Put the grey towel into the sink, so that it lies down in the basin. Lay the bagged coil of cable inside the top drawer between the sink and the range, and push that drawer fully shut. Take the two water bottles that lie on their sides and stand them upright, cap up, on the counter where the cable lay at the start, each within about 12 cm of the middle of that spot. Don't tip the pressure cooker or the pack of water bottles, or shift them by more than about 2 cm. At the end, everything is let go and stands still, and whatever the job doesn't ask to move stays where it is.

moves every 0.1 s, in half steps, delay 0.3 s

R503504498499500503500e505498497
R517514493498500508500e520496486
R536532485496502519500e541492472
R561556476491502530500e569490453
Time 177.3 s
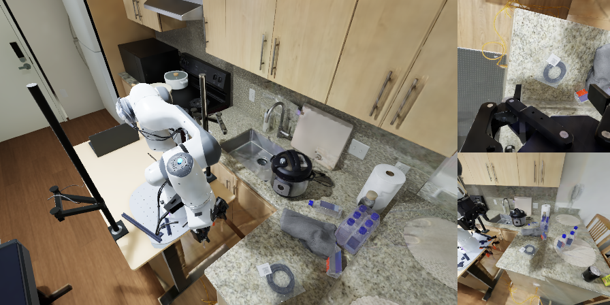C541 R491690353520598504561484578088e417623454

R590580465488502542500e599490432
R617606462485500546500e625494413
R643630465485496549500e645504394
R666654477484494545500e655520380
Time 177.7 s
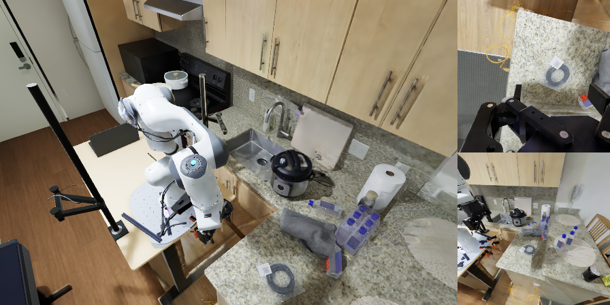C541 R494693353515599504561488578088e419622453

R686676497485490539500e659538368
R704692523489486530500e657556361
R649638517492490517500e612548395
R658642540496490508500e606562396
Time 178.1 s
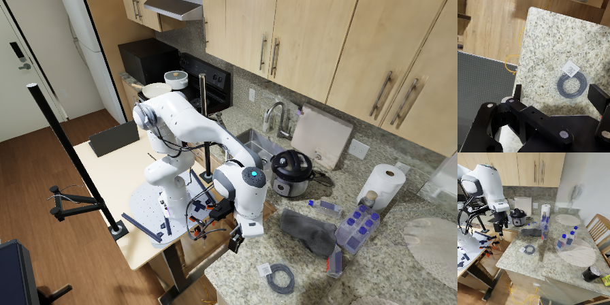C541 R516713353489599494558511581088e439623439

R668644565500490500500e601576395
R694654607504488492500e602592390
R650616589506492491500e577576414
R655614610512496485500e573588412
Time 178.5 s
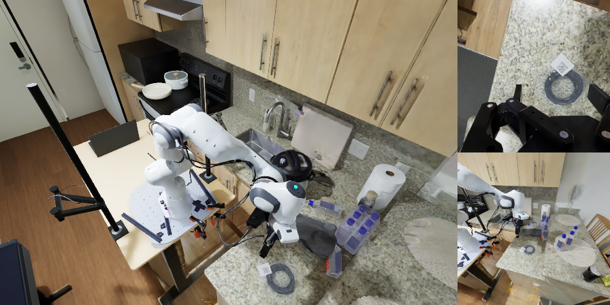C541 R542739361480597490550520584088e458630424

R655598622517500479500e564594413
R668584644521502474500e561604412
R667568657526506470500e558610415
R652548646529510471500e549608423
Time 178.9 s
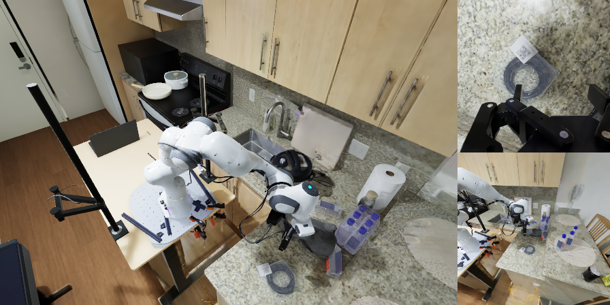C541 R565758379484598492545515588088e470641412

R629526618530512473500e537598434
R602510583525514476500e524580447
R570502546518512483500e513558459
R541500518510510490500e506536474
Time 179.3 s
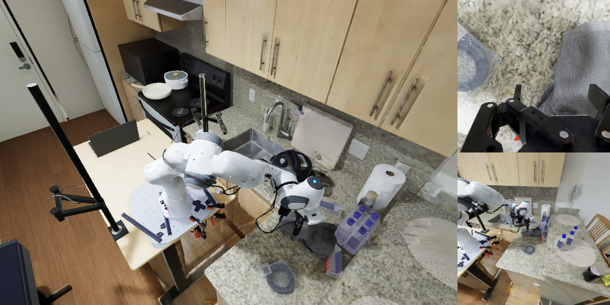C541 R587768404498600503546499589088e478653403

R521498503505506494500
R511496495
R505496494
R503496493
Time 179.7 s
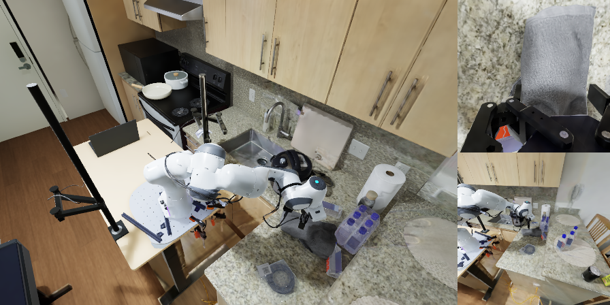C541 R597769413505599512549487586088e481662398

R503496493
R502498496
hold
hold
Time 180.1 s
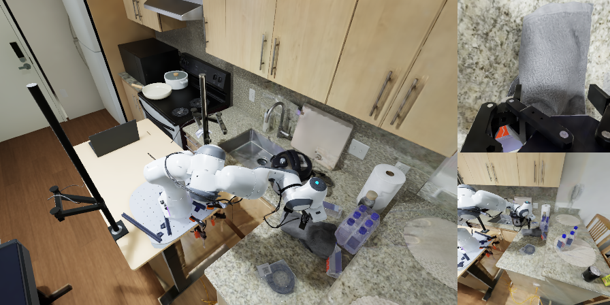C541 R598769413507599513549485586088e481663397

hold
hold
hold
hold
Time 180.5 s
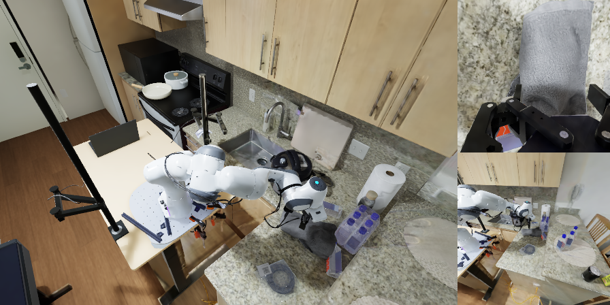C541 R599769413507599512550486585088e481663396

hold
R503530501
R506558501
R507562503498498501500
R509582503
R514588503
R516566502
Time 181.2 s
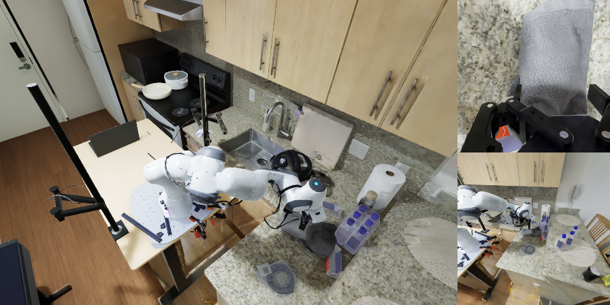C541 R599770413508599512550485585088e481664396

R516560499
R515554497
R513550494
R511550495
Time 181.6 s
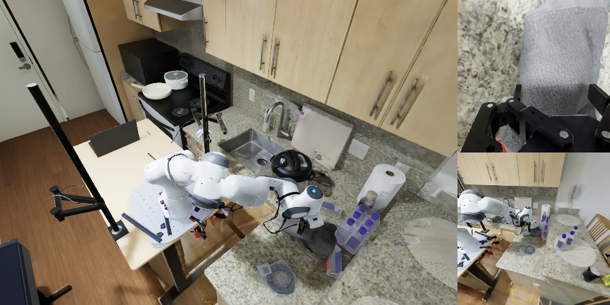C541 R599783414507599513549485586088e484670395

R509536496
R509534496
R508530494
R507528495
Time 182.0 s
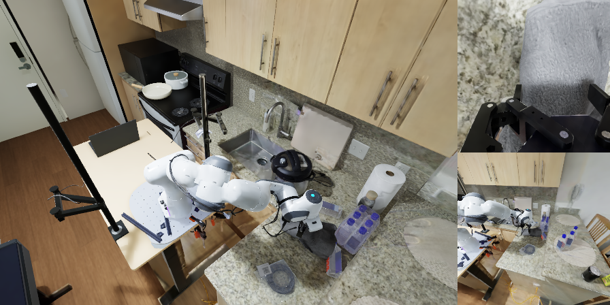C541 R599790414507599514549485586088e486674394

R507522495
R507522495
R505524494
R505528494
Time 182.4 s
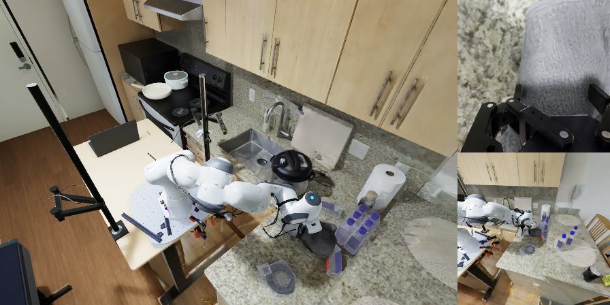C541 R600793414507599514549484586088e487677394

R505532494
R504532495
R504532495497500502460
R504532495497500502460
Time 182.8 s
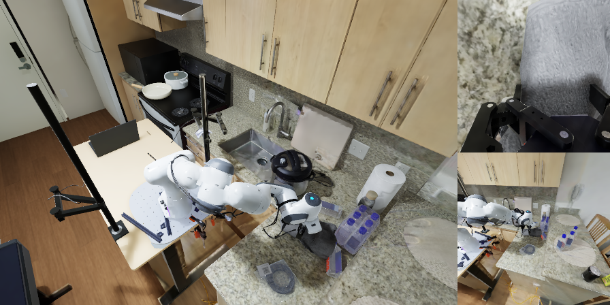C541 R600794414508599514549484586088e488677394

R501532494495498503460
R497536492496500505460
R492540488495500506460
R490546490497500507460
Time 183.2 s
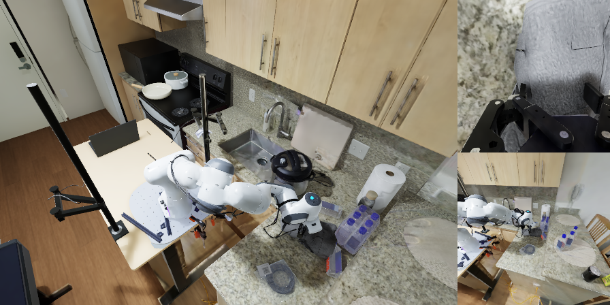C541 R601793415509599514549484586072e488677395

R488550493497500507460e514520507
R488546493497500507460
R488546493497500507460
R488546493497500507490
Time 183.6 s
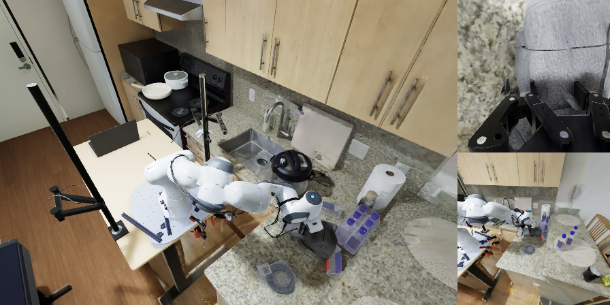C541 R602791414509599513549484586052e488677395

R488546493497500507490
R488546493497500507490
R488546493497500507490
R488546493497500507490
R488546493497500507490
R488546493497500507490
R488546493497500507490
R488546493497500507490
R488546493497500507490
R488546493497500507490
R488546493497500507490
R488524493497500507490
R488502493497500507490
R488482493497500507490
R488460493497500507490
R483414497497500507490
R479370502496500505460
R475336505496500505460
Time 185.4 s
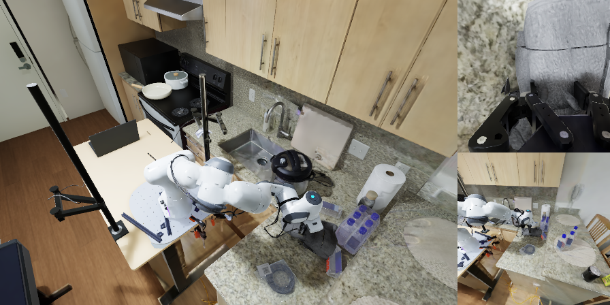C541 R602791414509599513549484586051e487676395

R466316506495500503460
R458364506495498506460
R450372508494496509490
R445376511494496509490
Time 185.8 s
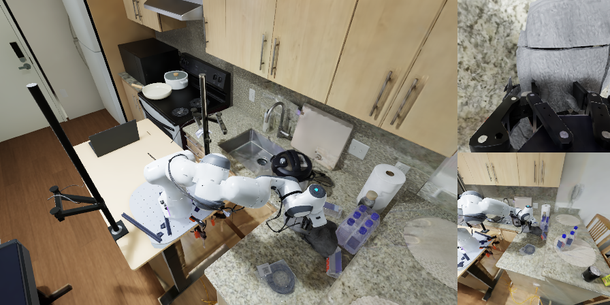C541 R603776415510598514549483585049e484670395

R448360516495490506490
R451342517493486505490
R456334520488474501490
R461332524484466498490
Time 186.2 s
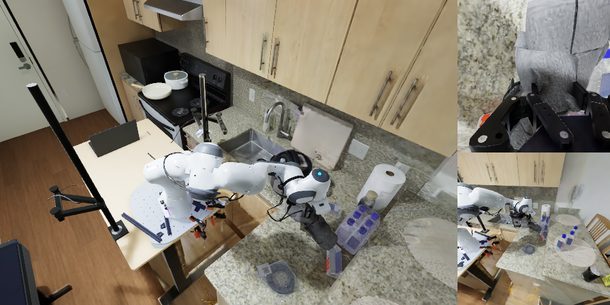C541 R602756417510599514549483585049e479659397

R465334534482458495490
R470338537481452494490
R470338542480448492490
R472340544482448491490
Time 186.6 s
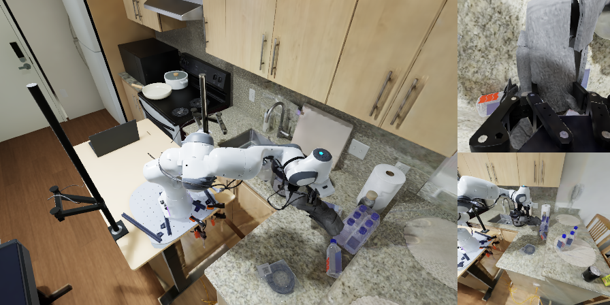C541 R600735420512599512542484589049e473651400

R472342551483446490490
R469346555485446488490
R468352563485444488490
R465358570487444487490
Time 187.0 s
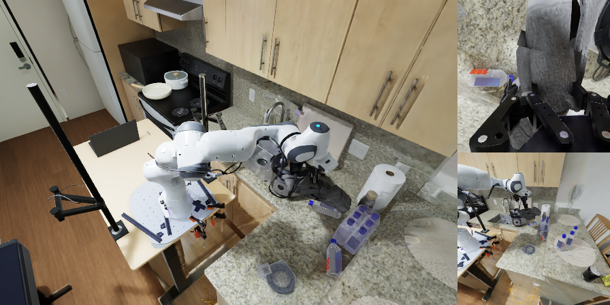C541 R598709428518598507516490598049e467642406

R462368579489442488490
R458376584491442487490
R466414557493458493490
R475450527494474499490
